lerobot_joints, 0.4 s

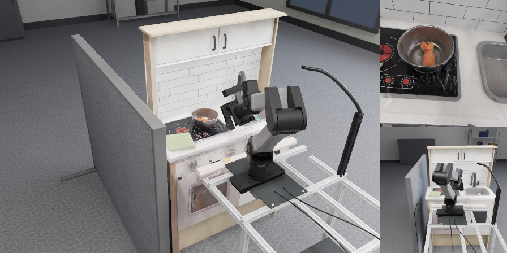R joints -23 51 20 -8 -15 -21, 245 -71 71, 78 -4 -62, 4 -99 12, 62. Camera -691 665 801, 74 -42 -53, -49 -87 1
{"j1.pos": -22.8, "j2.pos": 51.3, "j3.pos": 19.5, "j4.pos": -8.4, "j5.pos": -15.3, "j6.pos": -21.0, "grip.pos": 84}

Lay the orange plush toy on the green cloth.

{"j1.pos": -14.7, "j2.pos": 71.1, "j3.pos": 42.9, "j4.pos": -22.9, "j5.pos": -11.1, "j6.pos": -16.8, "grip.pos": 63}
